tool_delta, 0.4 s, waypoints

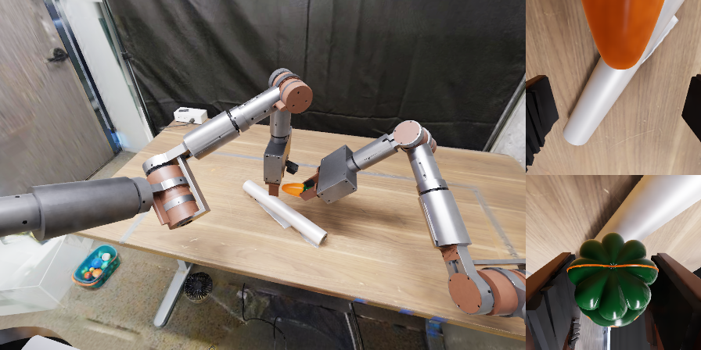R 125 486 507, -65 74 16, -25 0 -97, 36. L 41 476 530, 0 100 1, -24 0 -97, 72. Base. Head 14 40. Camera 592, 0 65 76, 100 0 0

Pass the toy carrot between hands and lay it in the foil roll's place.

R529497384501500500496 L507503505500500510499 B500500499
